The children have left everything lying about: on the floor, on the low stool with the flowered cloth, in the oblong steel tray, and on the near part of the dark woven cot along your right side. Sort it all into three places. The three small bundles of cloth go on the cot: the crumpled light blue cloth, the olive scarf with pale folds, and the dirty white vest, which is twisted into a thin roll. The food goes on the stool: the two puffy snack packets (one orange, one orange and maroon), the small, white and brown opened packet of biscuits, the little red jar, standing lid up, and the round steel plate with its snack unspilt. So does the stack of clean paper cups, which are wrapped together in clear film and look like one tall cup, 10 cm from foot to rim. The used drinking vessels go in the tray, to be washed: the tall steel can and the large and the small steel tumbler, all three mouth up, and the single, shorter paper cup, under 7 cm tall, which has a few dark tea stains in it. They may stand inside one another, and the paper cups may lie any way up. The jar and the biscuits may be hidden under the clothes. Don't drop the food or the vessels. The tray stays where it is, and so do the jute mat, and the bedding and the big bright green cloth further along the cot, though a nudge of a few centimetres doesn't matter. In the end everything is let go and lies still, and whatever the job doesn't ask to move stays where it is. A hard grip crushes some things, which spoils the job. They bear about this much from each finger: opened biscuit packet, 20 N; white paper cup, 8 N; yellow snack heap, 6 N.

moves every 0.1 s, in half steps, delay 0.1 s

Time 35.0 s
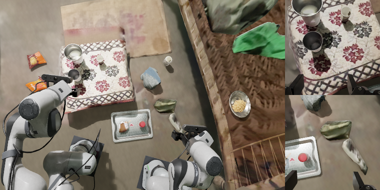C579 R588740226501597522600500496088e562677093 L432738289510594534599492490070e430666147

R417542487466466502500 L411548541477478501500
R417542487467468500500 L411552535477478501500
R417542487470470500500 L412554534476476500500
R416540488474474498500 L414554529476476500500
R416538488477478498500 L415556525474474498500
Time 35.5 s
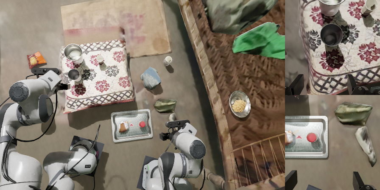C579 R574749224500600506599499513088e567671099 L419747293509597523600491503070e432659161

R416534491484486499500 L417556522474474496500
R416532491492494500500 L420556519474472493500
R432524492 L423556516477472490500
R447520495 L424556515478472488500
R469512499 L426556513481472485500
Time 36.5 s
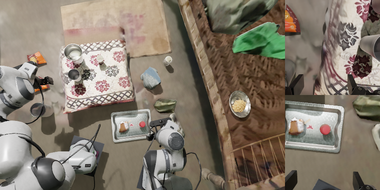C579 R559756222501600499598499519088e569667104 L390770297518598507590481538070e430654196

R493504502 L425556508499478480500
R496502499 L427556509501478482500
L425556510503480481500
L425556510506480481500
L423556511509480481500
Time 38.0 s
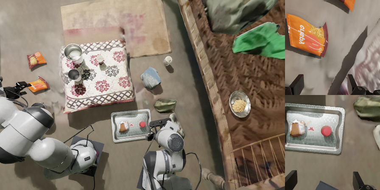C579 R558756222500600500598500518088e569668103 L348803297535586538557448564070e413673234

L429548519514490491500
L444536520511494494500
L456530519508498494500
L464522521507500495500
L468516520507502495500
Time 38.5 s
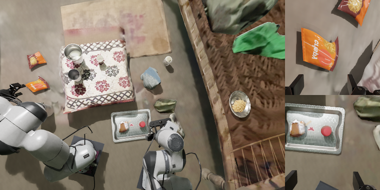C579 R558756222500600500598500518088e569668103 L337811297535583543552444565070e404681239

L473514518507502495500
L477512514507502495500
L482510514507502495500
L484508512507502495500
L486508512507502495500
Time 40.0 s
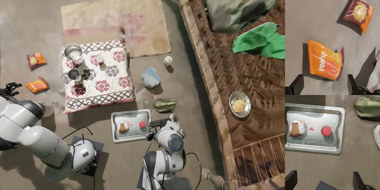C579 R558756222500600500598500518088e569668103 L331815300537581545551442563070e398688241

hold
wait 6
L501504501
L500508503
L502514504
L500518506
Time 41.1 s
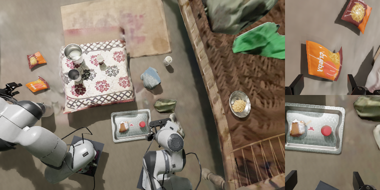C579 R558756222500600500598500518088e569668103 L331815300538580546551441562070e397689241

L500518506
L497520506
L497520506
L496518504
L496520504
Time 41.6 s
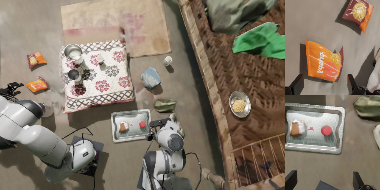C579 R558756222500600500598500518088e569668103 L332818301539580546551440562070e396691242

L495520506
L493518505
L492520506
L490522505
L490520505
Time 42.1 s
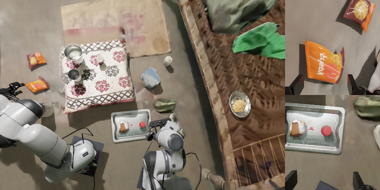C579 R558756222500600500598500518088e569668103 L332821302540580546551440562070e396693243

L490522505
L490524505
L490522505497500506500
L490522505497500506500
L489524506497498506500
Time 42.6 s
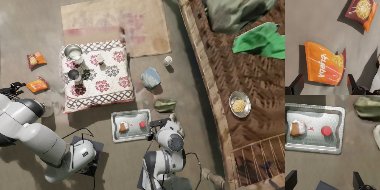C579 R558756222500600500598500518088e569668103 L333824303540580545551440561070e395695244

L487522505497498506500
L489524503499498504500
L490524505
L489522503500498506500
L489522506499498507500
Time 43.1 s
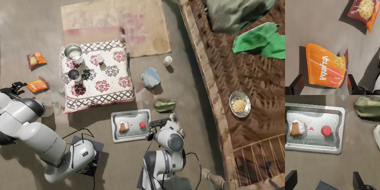C579 R558756222500600500598500518088e569667103 L333827304540580545551440561070e394697245

L489524506499498507500
L489522506497498506500
L490522505
L490524505
L489522503
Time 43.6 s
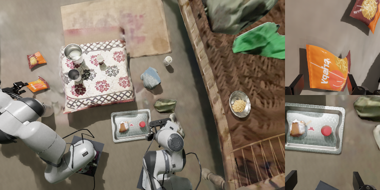C579 R558756222500600500598500518088e569667103 L333830304540580545551440561070e393699246

L489524503
L487524505
L487522505
L489524506
L490524505
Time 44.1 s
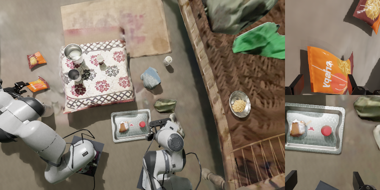C579 R558756222500600500598500518088e569667103 L334833305540580545551440562070e393701246

L490522505
L490522505
L490524505
L492522503
L493524505
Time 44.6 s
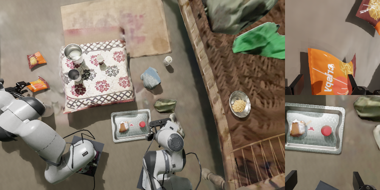C579 R558756222500600500598500518088e569667103 L334836306540580545551440562070e392703247

L494524503
L494522503
L494522503
L496522502
L496520502
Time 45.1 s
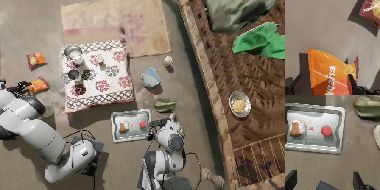C579 R558756222500600500598500518088e569667103 L335839307540580545551440562070e392705248

L497520503
L499520501
L499520501
L499520501
L500522500
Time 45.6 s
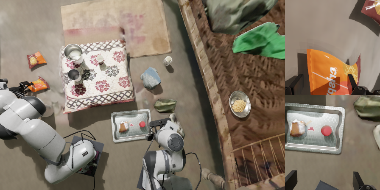C579 R558756222500600500598500518088e569667103 L337842308540580545551440562070e392706248

L499520501
L500520500
L501520501
L500520500499500507500
L500500500500500500500
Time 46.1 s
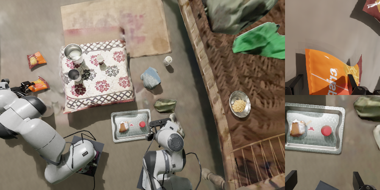C579 R558756222500600500598500518088e569667103 L338843308540580545551439561070e392707249

hold
hold
hold
hold
L499500504497500503500
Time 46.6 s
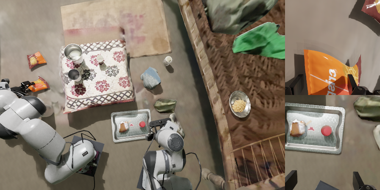C579 R558756222500600500598500518088e569667103 L338843309540579546551439561070e392707249

L499498510496500507500
L505498518496500507500
L511500521495498506500
L514500521495498506500
L514500518495498506500
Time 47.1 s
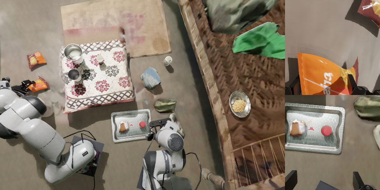C579 R558756222500600500598500518088e569667103 L339843312540579546552439560070e392707249

L508498510495496506500
L504498504494496503500
L501498501494496503460
L499498499494496503460
L499498499494496503460
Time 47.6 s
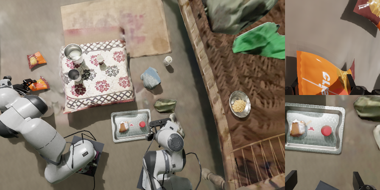C579 R558756222500600500598500518088e569667103 L340843313540580545553440560057e393706250

L499498499494496503460
L501498499494496503460
L501502496497498503463
L505512488494500503470
L506518484494500503473
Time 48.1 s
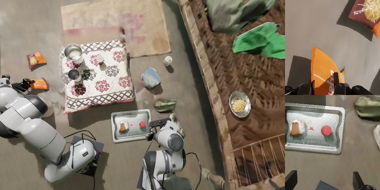C579 R558756222500600500598500518088e569667103 L339840315539580546551440561027e394705250

L508520483494500503474
L508522483494500503474
L508522483
L508522483
L508522483
L508522483494500503490
L508514483494500503490
L508506483494502503490
L508486483494502503490
L509466481494502503490
L509436481
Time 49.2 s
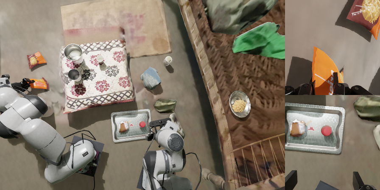C579 R558756222500600500598500518088e569667103 L339839316538580546552440561026e395703249

L508408480
L508392480496500502476
L510386480497500500476
L516406479497500497476
L520428478
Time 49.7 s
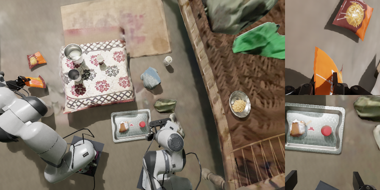C579 R558756222500600500598500518088e569667103 L337823316535582546553442562025e398695246

L522458476497502494490
L520478478497504494490
L519490479497504494490
L518492481497504494490
L516492482497504494490
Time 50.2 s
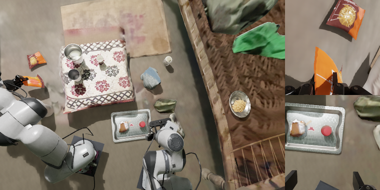C579 R558756222500600500598500518088e569667103 L338819315535582546553442563025e400690244

L515490484498504496490
L511490488
L508490491
L504492496
L503496497
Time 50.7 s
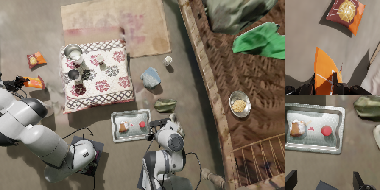C579 R558756222500600500598500518088e569667103 L340818313537581544553442562024e400689244

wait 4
L497502503
L497502503
L497502503
L497502503
L497502503
L497502503
L497502503
L497502503
L497502503
L497502503
L497502503
L499492501
L500482503
L516456504
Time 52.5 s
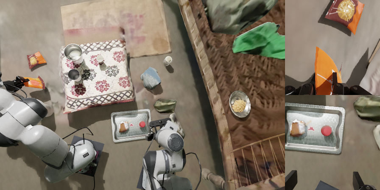C579 R558756222500600500598500518088e569667103 L340817313538581544553442562024e401688243

L531432501501500499490
L556414492501502496490
L577406478501502493490
L590412463502504491490
L596420455504504490490
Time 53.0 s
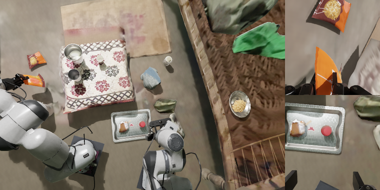C579 R558756222500600500598500518088e569667103 L347806315539581545555441559024e406681239

L595430449504504490490
L594436445504504490490
L594440442505506491490
L595442440505508491490
L593444439507508493490
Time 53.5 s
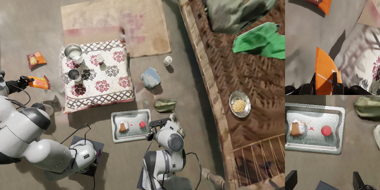C579 R558756222500600500598500518088e569667103 L362795307545577545554437555024e413669229

L593444439508510491490
L593446439508510491490
L593448439508510491490
L595450440507510493490
L595452443507510493490
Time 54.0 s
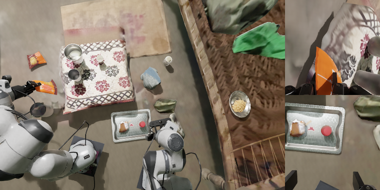C579 R558756222500600500598500518088e569667103 L376789299550574544555433550024e419662219

L597454445508510491490
L597456447510510492490
L597460450510510492490
L600462453508510491490
L602464460507512493490
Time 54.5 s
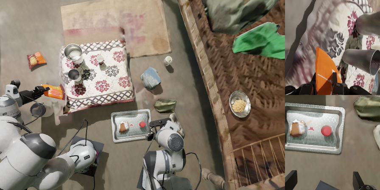C579 R558756222500600500598500518088e569667103 L392784292557570543555429544024e424657207

L603468467507512493490
L605472477508510494490
L605478482508510494490
L603486494507508495490
L599492507507506495490
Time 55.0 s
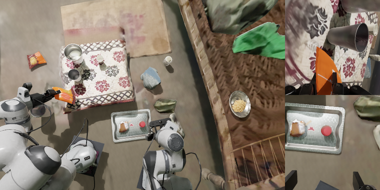C579 R558756222500600500598500518088e569667103 L412781287564566539555425537024e429654199

L593500523507502498490
L589508533
L580522540
L571530546503496503490
L546552536503494503490
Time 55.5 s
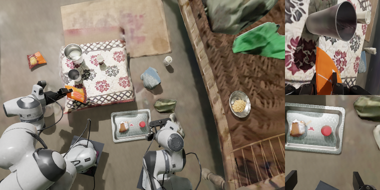C579 R558756222500600500598500518088e569667103 L428783292566564538555423534023e431654199

L521568525501494501490
L502568513500494503490
L492566509
L489556512
L489548517
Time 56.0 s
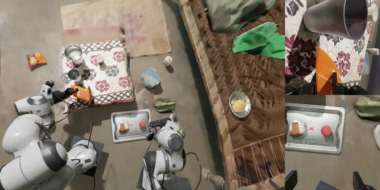C579 R558756222500600500598500518088e569667103 L432794293566564539554423534023e430656208

L491538519
L491534519
L491530519
L491528519
L492526517
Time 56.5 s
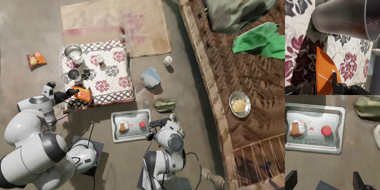C579 R558756222500600500598500518088e569667103 L431798293566564539554423534023e430657214

L492526517
L492526517
L492520517
L492514517
L494508516501496501527
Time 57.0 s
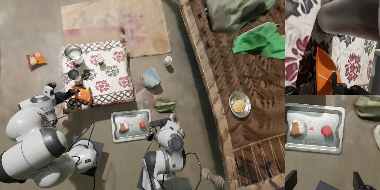C579 R558756222500600500598500518088e569667103 L431802293566564539555423534023e429659217

L494506516501496501527
L495506512501496501527
L496506507500498503518
L497504503499498501508
hold
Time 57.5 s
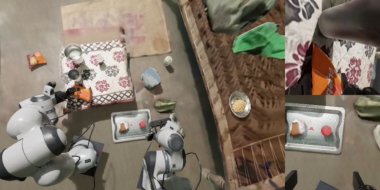C579 R558756222500600500598500518088e569667103 L431802295565564540555424534051e429659218

hold
hold
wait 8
R500508506499502501500 L493498493
R499516510497504500500 L484496488
R495538523494512500500 L463490475
